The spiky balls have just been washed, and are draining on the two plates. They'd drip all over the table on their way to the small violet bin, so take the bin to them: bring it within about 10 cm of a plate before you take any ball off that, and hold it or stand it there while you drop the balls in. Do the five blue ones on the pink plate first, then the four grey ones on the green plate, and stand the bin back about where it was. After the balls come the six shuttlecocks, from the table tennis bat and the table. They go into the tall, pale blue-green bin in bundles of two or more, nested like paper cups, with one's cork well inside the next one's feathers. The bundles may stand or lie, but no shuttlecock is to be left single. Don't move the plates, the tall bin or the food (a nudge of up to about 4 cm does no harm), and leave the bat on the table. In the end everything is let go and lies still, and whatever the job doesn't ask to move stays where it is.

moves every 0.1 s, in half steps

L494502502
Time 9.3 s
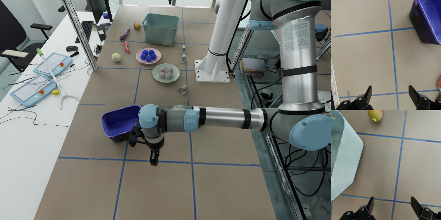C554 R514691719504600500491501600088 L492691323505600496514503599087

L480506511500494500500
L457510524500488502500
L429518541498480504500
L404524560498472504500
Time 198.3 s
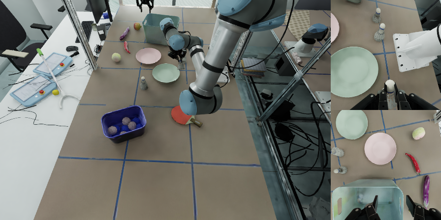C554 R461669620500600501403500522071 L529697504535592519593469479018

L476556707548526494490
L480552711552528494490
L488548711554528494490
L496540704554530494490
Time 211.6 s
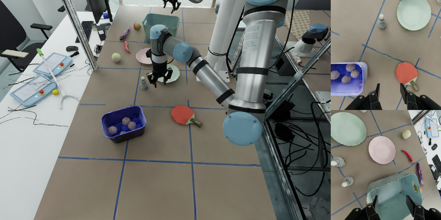C554 R506660609466593512418465545071 L493674418500600500594500535052

R508494500
R504498500
hold
hold
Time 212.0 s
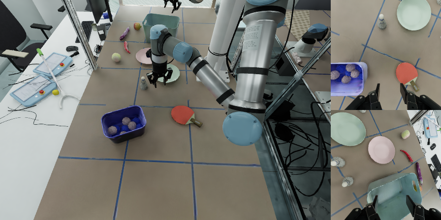C554 R507659609465593512419464546071 L493674418500600500594500535052

hold
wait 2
R500504498
R498516490498500502500
R495536478496502504500
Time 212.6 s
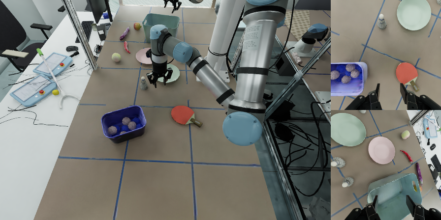C554 R507659608465593512419464546071 L493674418500600500594500535052

R493562464494506508500
R494590450490508510500
R500616438487510515500
R509640428483514517500
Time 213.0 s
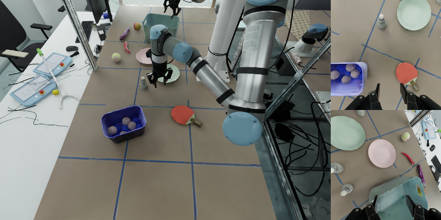C554 R506669603461592509422462549071 L493674418500600500594500535052

R525662421479516519500
R543678420473518519500
R563690424467520519500
R586694433463520519500
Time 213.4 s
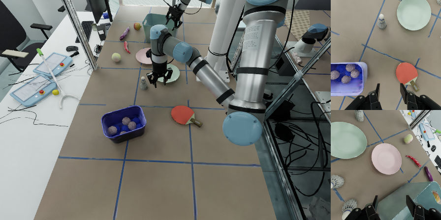C554 R510689592454589503429462559071 L493674418500600500594500535052

R606692446457522518500
R625686463453524516500
R637674483450524514500
R646658502448526510500
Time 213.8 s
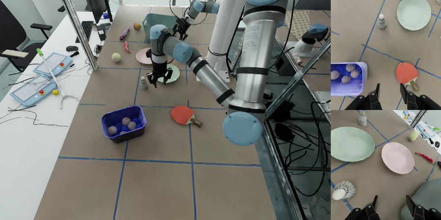C554 R524712586448585491438469572071 L493674418500600500594500535052

R647638520448526506500
R643618537450524504500
R632596549452524500500
R618578556456522500500
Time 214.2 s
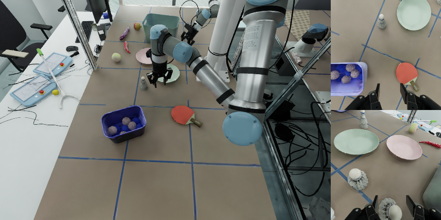C554 R541726589444580479446485583071 L493674418500600500594500535052

R598560556462518497500
R578544553468516497500
R556530542478512497500
R535518531486508499500
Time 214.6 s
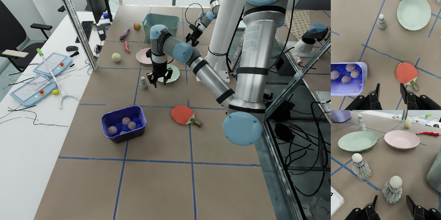C554 R552732595443577471452498588071 L493674418500600500594500535052

R519510519492504498500
R509506514
R504504510
R500504508
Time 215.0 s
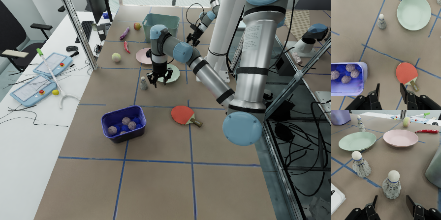C554 R554733596443577470453500588071 L493674418500600500594500535052

R500504506
R498502504
R498502502
hold
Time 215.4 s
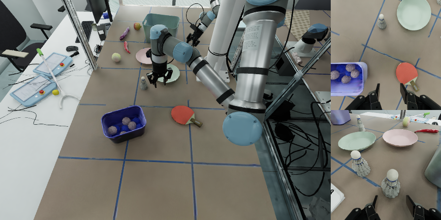C554 R554733597444577470453500588071 L493674418500600500594500535052

hold
hold
R494510494500500500482
R490520492500500500482
R486530489500500500482
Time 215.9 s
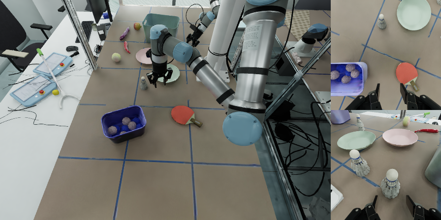C554 R553734597443577470453500588065 L493674418500600500594500535052

R483536487
R481540487500500500493
R481542487
R481542487
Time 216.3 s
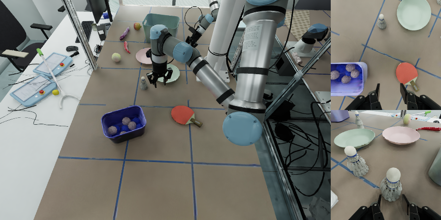C554 R551739596443577470453500588053 L493674418500600500594500535052

R475536483
R469528481
R467520479
R473512483
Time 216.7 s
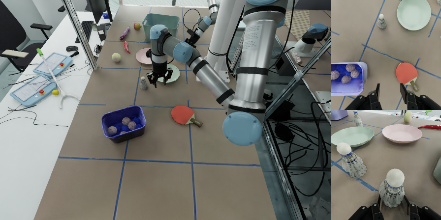C554 R547743594443577470453500588053 L493674418500600500594500535052

R481508487
R490504490498500500460
R496502494498500500460
R498500496500500500460
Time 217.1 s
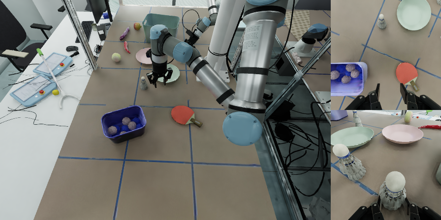C554 R546744593443577470453500588053 L493674418500600500594500535052

hold
R500466498500500500460
R502432498500500500460
R502384498500500500460
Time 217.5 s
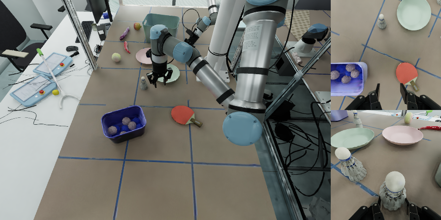C554 R545741592443577470453500588052 L493674418500600500594500535052

R502350500
R496328506500504500490
R492316512500506498490
R492356512500506498490
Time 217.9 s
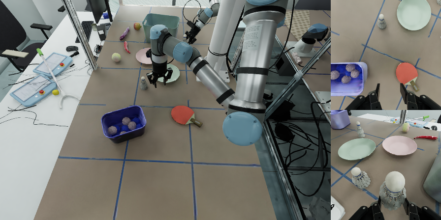C554 R545722593443577471454500589052 L493674418500600500594500535052

R477362529500516496490
R462364545500526492490
R443368568502540488490
R427372585501550486490
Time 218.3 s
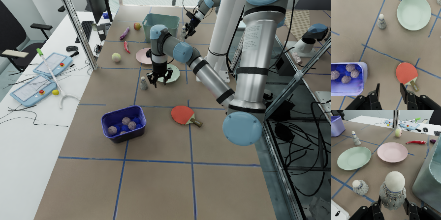C554 R541706598443579476463501593052 L493674418500600500594500535052

R418380597503558484490
R412386605503562482490
R410390609503564482490
R410392611503564482490
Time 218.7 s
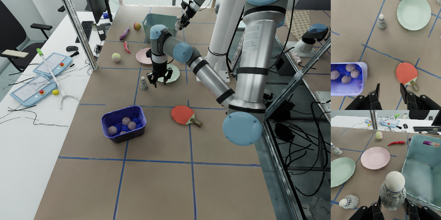C554 R530692610445583492487501599052 L493674418500600500594500535052

R416400605503560482490
R424406595501556484490
R445430570502540488490
R466452545500528492490
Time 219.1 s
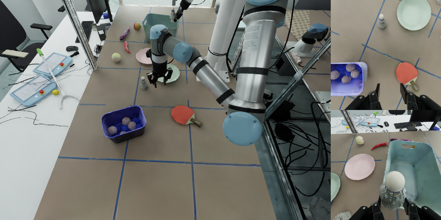C554 R521682621450587505509500600052 L493674418500600500594500535052

R481472525500516496490
R490484512500508498490
R496492504
R498494502
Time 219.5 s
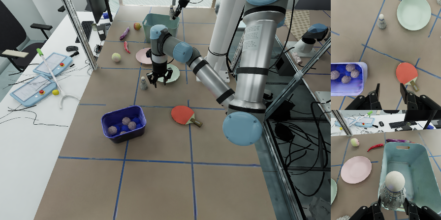C554 R519679623452587508514499599051 L493674418500600500594500535052

hold
hold
hold
hold
